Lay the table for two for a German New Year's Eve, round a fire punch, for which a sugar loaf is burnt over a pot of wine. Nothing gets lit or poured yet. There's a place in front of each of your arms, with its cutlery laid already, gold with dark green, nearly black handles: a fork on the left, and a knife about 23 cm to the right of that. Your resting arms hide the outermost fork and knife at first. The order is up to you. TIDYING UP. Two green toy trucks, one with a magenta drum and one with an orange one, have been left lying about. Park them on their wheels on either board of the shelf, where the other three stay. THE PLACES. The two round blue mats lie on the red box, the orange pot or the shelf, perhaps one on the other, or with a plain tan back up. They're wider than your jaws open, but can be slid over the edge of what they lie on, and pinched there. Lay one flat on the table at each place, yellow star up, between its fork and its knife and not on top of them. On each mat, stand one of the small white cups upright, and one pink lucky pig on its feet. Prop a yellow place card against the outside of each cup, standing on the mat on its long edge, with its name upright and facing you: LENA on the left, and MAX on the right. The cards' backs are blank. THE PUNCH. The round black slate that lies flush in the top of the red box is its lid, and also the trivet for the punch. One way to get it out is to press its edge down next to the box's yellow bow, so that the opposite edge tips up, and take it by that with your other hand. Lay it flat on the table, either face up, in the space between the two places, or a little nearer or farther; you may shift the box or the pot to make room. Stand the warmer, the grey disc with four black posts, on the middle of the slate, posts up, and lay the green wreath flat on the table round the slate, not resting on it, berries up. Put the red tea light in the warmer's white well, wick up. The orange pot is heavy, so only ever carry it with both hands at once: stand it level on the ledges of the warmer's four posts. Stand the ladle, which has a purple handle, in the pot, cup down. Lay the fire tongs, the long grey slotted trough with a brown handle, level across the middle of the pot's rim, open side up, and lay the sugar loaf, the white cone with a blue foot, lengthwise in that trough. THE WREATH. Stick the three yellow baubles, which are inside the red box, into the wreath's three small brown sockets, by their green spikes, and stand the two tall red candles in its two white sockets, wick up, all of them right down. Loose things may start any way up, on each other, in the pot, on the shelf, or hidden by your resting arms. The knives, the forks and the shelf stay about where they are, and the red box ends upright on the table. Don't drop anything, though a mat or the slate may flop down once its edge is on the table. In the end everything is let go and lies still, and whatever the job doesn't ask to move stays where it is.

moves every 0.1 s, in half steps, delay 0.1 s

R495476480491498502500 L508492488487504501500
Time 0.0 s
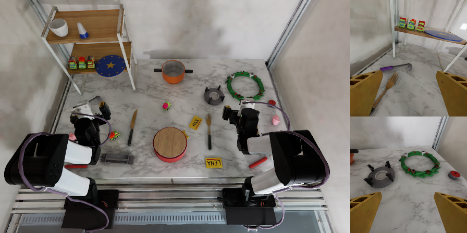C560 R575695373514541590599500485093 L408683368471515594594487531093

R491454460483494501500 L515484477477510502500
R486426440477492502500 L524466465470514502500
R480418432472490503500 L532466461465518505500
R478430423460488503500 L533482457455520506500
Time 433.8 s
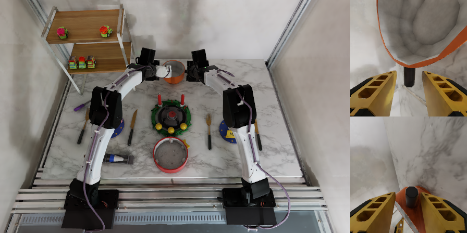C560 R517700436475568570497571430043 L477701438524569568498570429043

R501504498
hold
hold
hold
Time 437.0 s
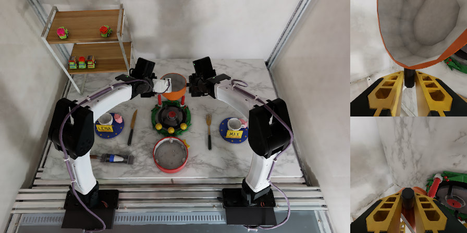C560 R517681394474575560503563422018 L477681394522575562503563423018

R497428424523494507490 L488426411522488504490
R495428430526494505490 L487428415524488503490
R496438449525496507490 L488438438524492503490
R497450466525498507490 L491450458524494503490
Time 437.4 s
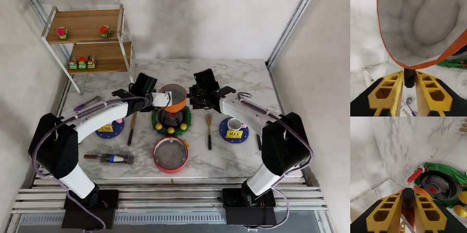C560 R517680376470575559507563423018 L477680374518575563507563423018

R496464491523500507490 L494462486522496504490
R497474503523500507490 L494474500522498504490
R496478513523502507490 L493476510522500504490
R496482515523502507490 L494480515522500504490
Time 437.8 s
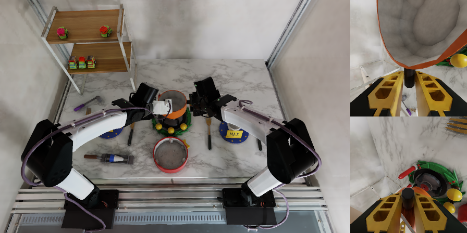C560 R517683373469575559508564423018 L477683370517575564508564423018

R497484518523502507490 L493484517520500504490
R496490520521502506490 L493488519520500504490
R496494520519502505490 L495492517518500503490
R496498520517502505490 L497496518515502504490
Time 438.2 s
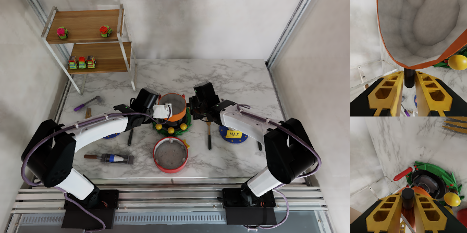C560 R516688372469573560508565425018 L476688369517573566508566425018

R496490520517502505490 L498488520513502504490
R497488518513502504490 L499486516511502505490
R496486515512502503490 L500484515509502505490
R496486513512502503490 L498484514509502505490
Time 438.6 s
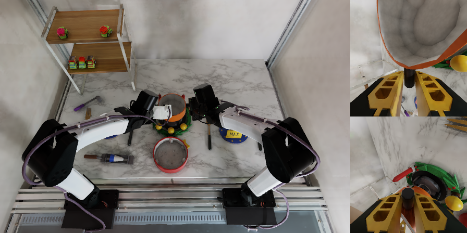C560 R516688373468572562508567426018 L476689370517572568508567427018

R496486515512502503490 L500484515509502505490
R498486516512502503490 L498484514509502505490
R498486514510502503490 L501484513508502502490
R499486512508502502490 L499486510506502502490
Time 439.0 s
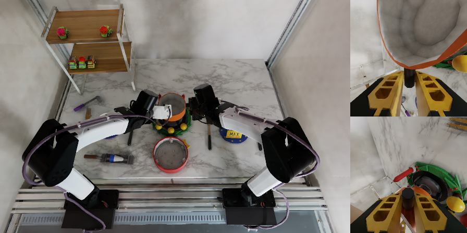C560 R516688373468571563507568427018 L476688370516571569507568427018

R499486510508502502490 L500488508
R500486508506502502490 L502488507
R500486506 L503488505
R501488504 L503490503
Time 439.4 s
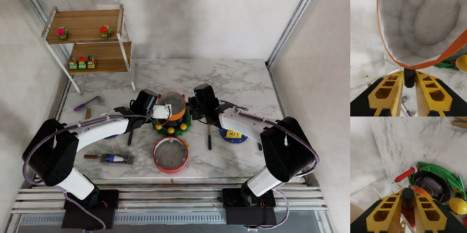C560 R516688374468570564506569428018 L476688371516570570507570429018

R501490504 L502490501
R501490504 L502492501
R501490504 L502492501
R501490504 L502492501
R501490504 L502492501
R501490502 L502492501
R501490502 L502492501
R501492502 L502492501
R501492502 L502494501
R501492502 L502494499
R500492500 L502494499
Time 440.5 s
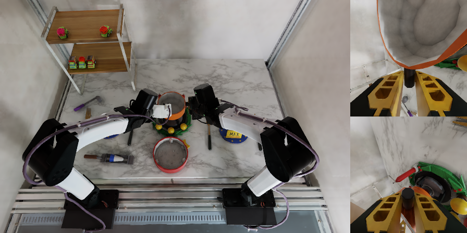C560 R516688374468569565506570429018 L476687372516570570506570429018

R500494500 L502496499
R500494500
R500496500
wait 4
R501498498 L501498496
R502496499498500501490 L502496494496498501490
R502496499 L499496496
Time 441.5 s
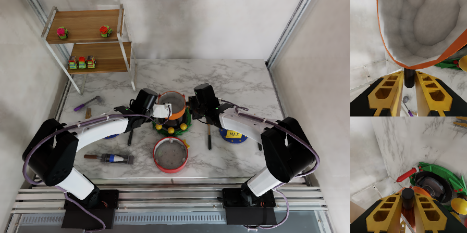C560 R516687374468569565505570429018 L476687372516569570506570429018

L499498496
L497502495
L497504495
L499504496
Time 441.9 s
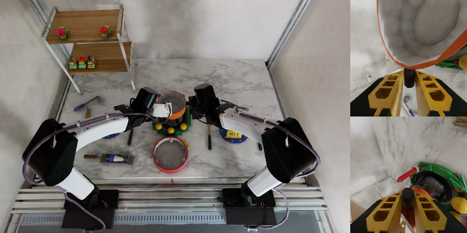C560 R516687374468568565504570429018 L476686372516570570505570429018

L497504495
L497504495
L497502497
hold
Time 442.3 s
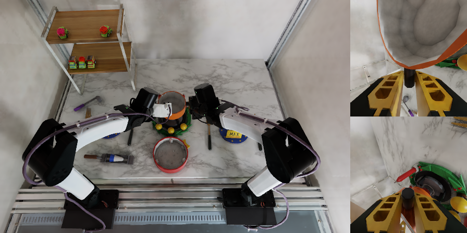C560 R516687374468569565505569428018 L476686372516571569506569428018

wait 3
R498498501504498501490 L497500503504500501490
R495500503506498500490 L495502503506500500490
R495500503 L495502503506500500490
R495500503 L495502503
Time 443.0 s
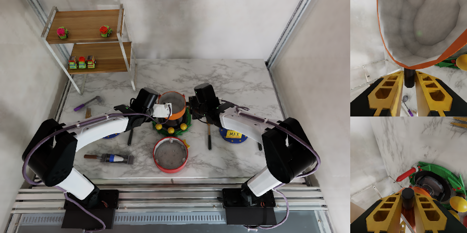C560 R516687374468569564505569428018 L476686371516571569506569428018

R498502501 L497504503
R498502501 L497504503
R498502501 L499504502
R496504499
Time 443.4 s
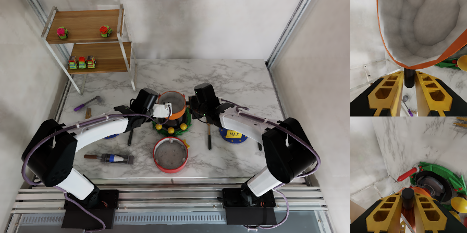C560 R516687375468568565506570429018 L476686372516569570507570429018

R496506499
R497506497 L498504499
R499508498 L501504498
R499508498 L501504498
